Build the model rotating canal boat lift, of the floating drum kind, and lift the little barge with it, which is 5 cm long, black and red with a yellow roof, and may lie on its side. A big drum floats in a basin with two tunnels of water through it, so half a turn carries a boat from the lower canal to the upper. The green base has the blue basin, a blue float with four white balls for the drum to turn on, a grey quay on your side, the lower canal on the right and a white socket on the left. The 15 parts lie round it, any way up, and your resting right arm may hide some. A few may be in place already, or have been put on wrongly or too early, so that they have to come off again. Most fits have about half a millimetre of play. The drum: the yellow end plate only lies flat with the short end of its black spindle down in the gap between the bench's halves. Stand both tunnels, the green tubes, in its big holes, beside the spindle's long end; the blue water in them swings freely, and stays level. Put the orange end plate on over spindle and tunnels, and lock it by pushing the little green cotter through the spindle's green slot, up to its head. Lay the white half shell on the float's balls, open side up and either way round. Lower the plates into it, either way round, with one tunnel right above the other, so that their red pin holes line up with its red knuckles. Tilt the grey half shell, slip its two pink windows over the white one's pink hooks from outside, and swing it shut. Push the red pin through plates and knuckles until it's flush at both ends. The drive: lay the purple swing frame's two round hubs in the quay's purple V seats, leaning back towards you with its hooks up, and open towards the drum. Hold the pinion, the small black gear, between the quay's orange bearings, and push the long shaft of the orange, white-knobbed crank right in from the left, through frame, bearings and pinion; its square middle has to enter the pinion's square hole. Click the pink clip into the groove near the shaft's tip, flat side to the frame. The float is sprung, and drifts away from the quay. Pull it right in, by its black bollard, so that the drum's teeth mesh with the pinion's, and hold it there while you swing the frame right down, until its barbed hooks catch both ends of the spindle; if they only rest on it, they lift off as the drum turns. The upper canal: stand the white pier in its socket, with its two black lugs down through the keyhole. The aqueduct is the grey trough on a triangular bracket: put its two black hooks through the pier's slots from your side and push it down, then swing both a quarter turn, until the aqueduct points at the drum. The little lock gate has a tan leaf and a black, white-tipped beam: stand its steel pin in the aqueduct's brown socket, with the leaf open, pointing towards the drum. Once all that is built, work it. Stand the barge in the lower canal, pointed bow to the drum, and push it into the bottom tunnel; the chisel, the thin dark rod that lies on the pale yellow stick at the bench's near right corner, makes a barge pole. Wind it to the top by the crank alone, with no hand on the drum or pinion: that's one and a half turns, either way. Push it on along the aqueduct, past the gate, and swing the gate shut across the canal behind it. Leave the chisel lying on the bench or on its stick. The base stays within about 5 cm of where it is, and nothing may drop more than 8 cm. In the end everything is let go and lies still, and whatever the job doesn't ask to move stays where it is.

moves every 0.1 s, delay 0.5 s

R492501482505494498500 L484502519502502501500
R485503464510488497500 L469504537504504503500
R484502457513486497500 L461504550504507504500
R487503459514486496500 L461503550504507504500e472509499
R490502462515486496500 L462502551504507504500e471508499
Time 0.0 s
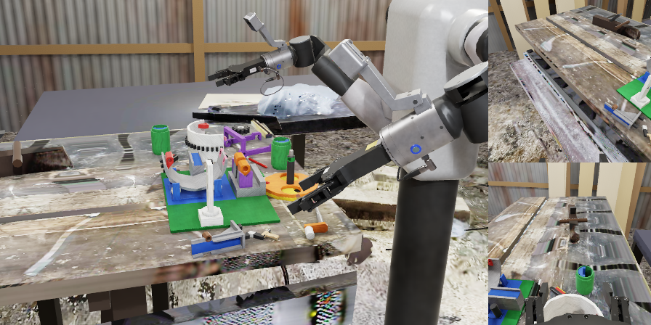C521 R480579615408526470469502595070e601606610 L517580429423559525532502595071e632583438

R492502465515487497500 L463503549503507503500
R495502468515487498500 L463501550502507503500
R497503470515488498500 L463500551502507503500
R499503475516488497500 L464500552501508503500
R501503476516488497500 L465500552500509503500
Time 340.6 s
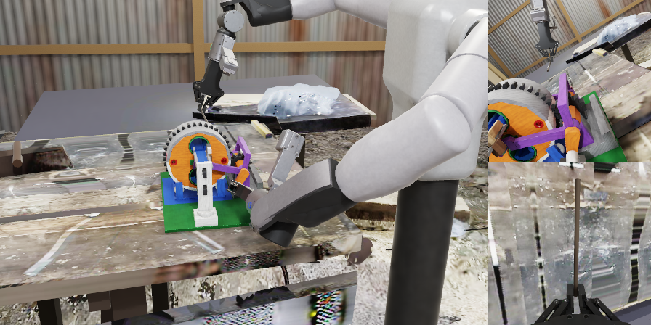C521 R468604626465592480410462481005e568528659 L497620529472521594585550515016e564556431

R502515488500501503495 L498499499
R503516493 L498499500
R502514496 L498499500
R502512497 L498499499
R502509499 L498499499
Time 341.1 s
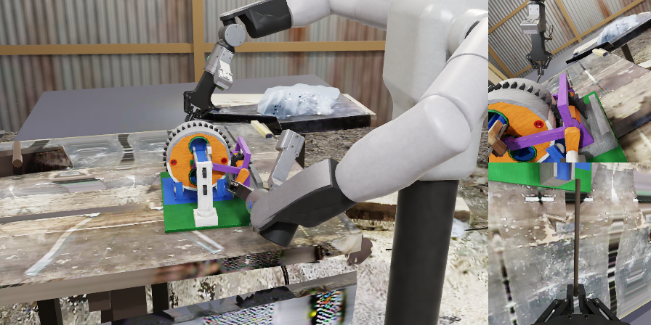C521 R462608609453585479415449484005e563530657 L497620529472521594585550515016e564556431

R501506500 L498499499
R500503500 L498499499
R500502501 L498499500
R501501501 L498499500
R501501501 L498499500
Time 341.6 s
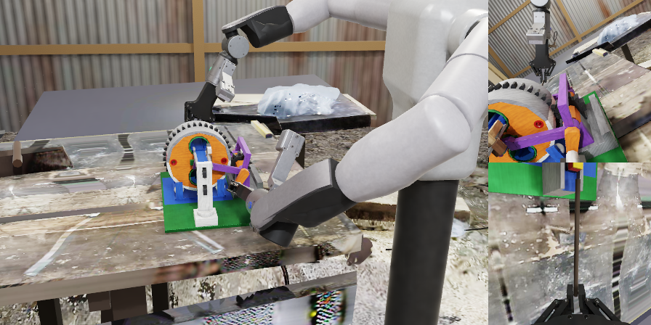C521 R462614606451585479416448484005e562532656 L497620529472521594585550515016e564556431

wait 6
R501501494
R502501486
R503502480
R503501479
R503500480
R503500480
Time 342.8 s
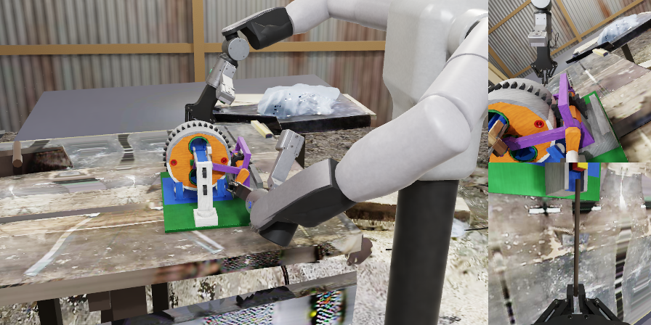C521 R463615605451585479416448485005e561532656 L496620529472521594585550515016e564556431

R503500480
R503500479
R503500479
R503500479
R503500480
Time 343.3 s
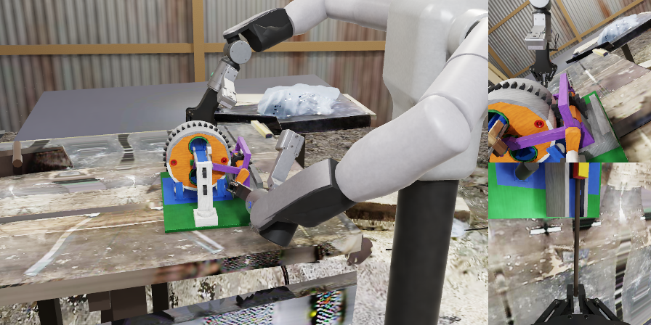C521 R464616598451585480416448485005e559532654 L496620529472521594585550515016e564556431

R503500480e494507495
R501499495e501507501
R500500509
R497500517
R497500512
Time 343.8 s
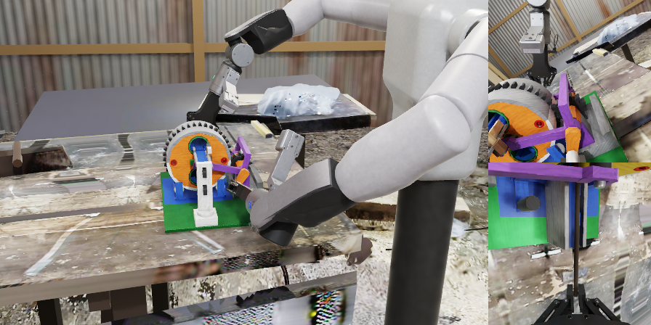C521 R465616589451585480416448485005e556533651 L496620529472521594585550515016e564556431

R498499509
R499499509
R498499510
R498499509
R498499508
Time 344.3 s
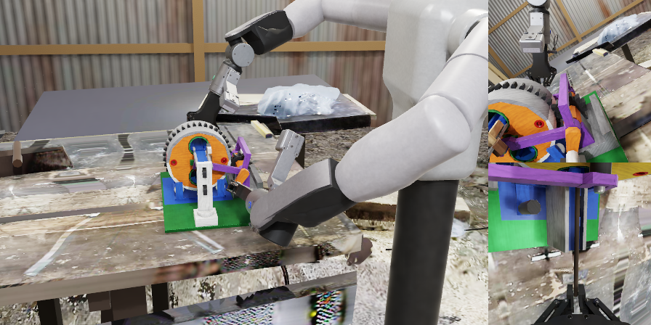C521 R465616589451585479416448484005e556534652 L496620529472521594585550515016e564556431

R498499508
R499500508
R499500506
R499500503
hold
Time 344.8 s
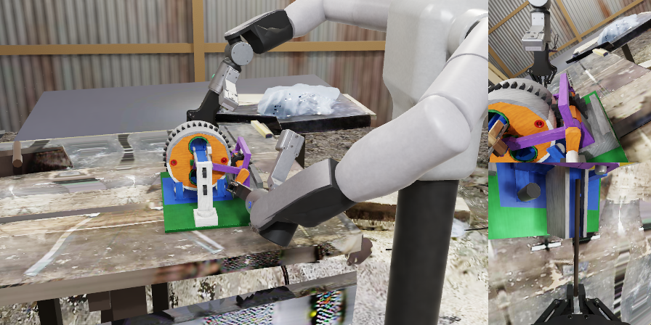C521 R465616593451585479416448484005e558534653 L496620529472521594585550515016e564556431

hold
hold
R500493500 L497497499
R500487500 L495495499
R499483500 L493493498
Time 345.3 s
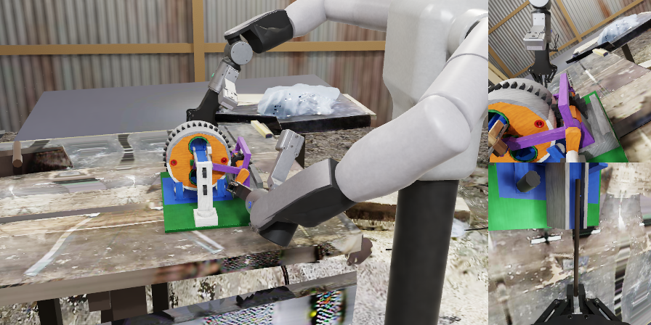C521 R465616595451585479416448485005e559534654 L496620529472521594585550515016e564556431

R498483499 L494494499
R499483499 L495493499
R499483499 L496492499
R499483499 L496491499
R499483499 L496490499
R499483499 L497490499
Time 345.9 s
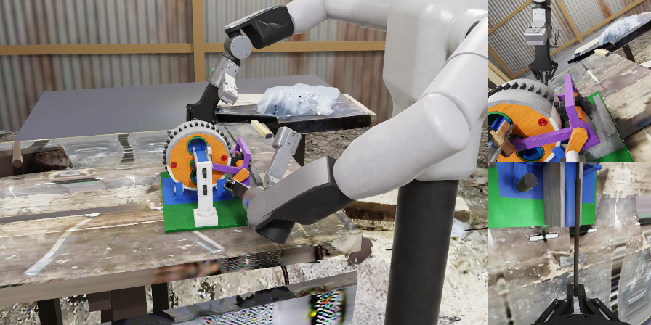C521 R465611595452585479416449484005e559533654 L495618529471521594585550515016e564556431

R499483499 L498489499
R500483498 L499489499
R500484498 L500489499
R499490499 L503487500
R499495499e502504501 L505485500
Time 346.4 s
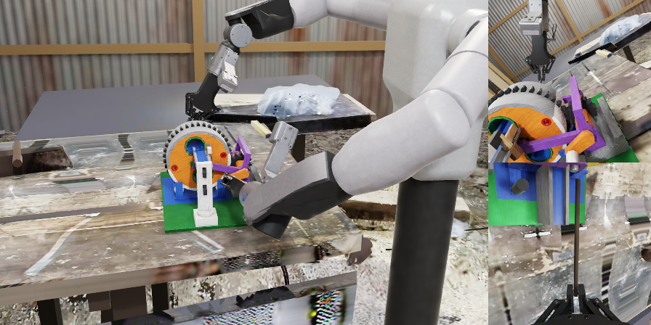C521 R464604595452585479416448484005e560531655 L493616529472521594586550515016e564554431

Re501505501 L504489500
L507491501e509500494
L510489501e511499492
L508491501
L510494501
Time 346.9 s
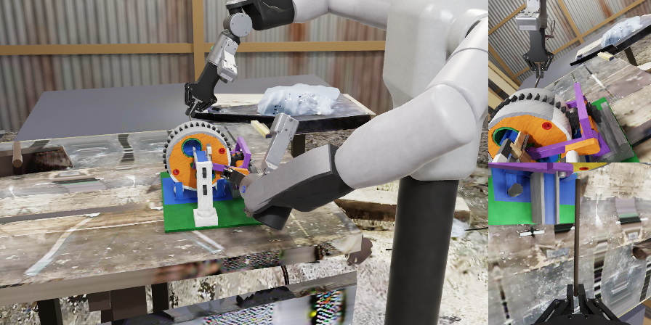C521 R464598595451585479416448484005e561529655 L494611529471521593585550515016e565552429

L513495502
L510496502
L511499502
L514500502
L512500502
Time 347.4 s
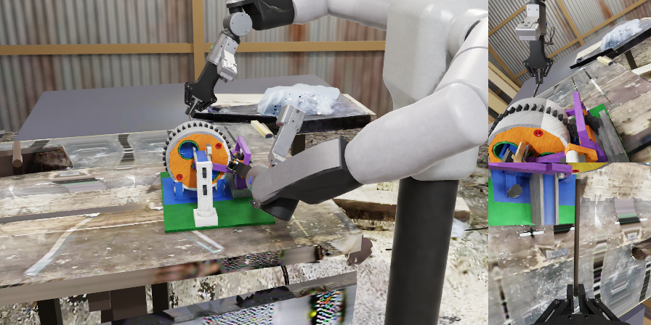C521 R464598595451585479416448484005e561530655 L497607529471521593585550515016e569551427

L512504502
L514506502
L513506502
L512509502
L512512502
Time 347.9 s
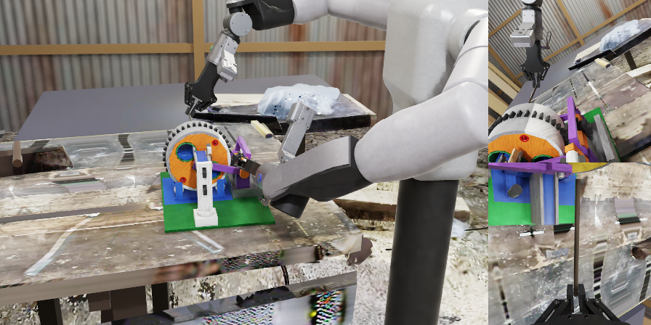C521 R464598595451585479416448484005e561530655 L501606530471521593585550515016e571550425

L512512502
L511516502
L511521502
L509519501e502510502
L504519500e502511502
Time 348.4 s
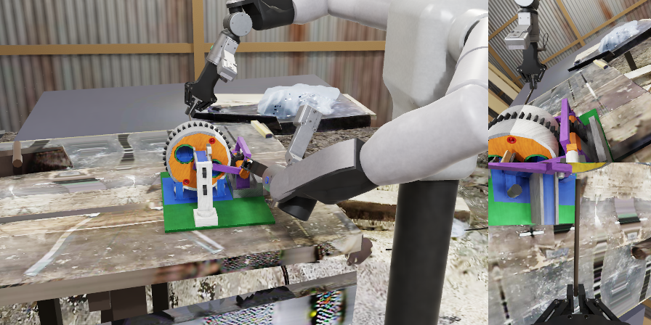C521 R464598595451585479416448484005e561530655 L504607530470519593584551516016e572551424

L499515499
L499512499
L497510498
L495511498
L496509498
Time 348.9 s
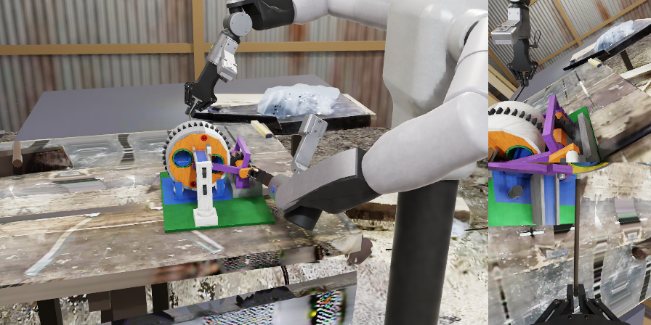C521 R464598595451585479416448484005e561530655 L507613531471520594585550515016e572554425

L493507498
L491508498
L493506498
L493503498
L490503498
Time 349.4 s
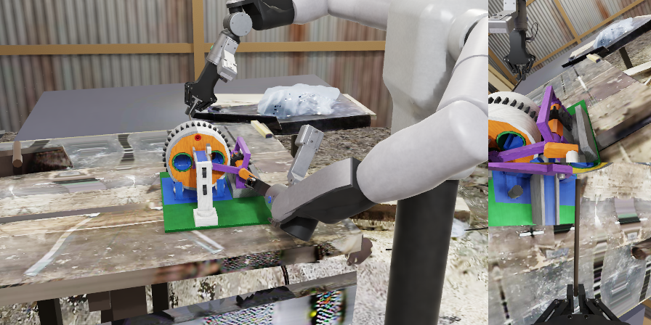C521 R464598595451585479416448484005e561530655 L505618531471520594585550515016e571557427

L492502498
L492500498
L491498498
L493499498
L493497498
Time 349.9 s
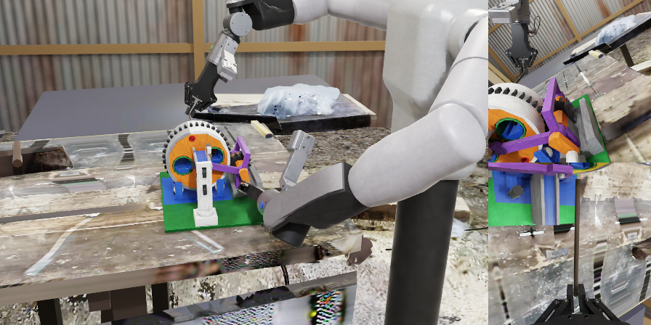C521 R464598595451585479416448484005e561530655 L501621530471520594585550515016e568558429

L492494498
L493495498e502502500
L494493498e503501498
L495491498
L496492498
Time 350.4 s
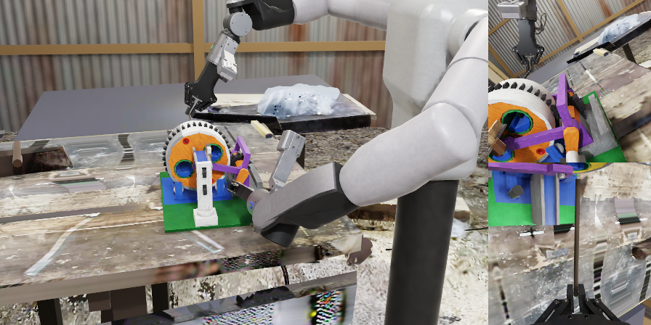C521 R464598595451585479416448484005e561530655 L496620529471520594585550516016e566559431

L497490498
L498487498
L498489498
L501489499
L503487499
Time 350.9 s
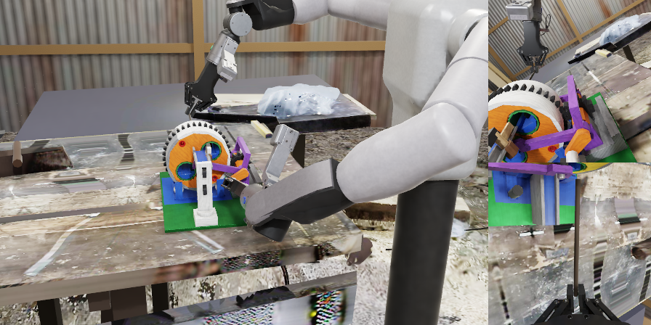C521 R464598595451585479416448484005e561530655 L494617529472521594585550515016e566558431

L503489499
L505491499
L506491500
L507491500
L507493500
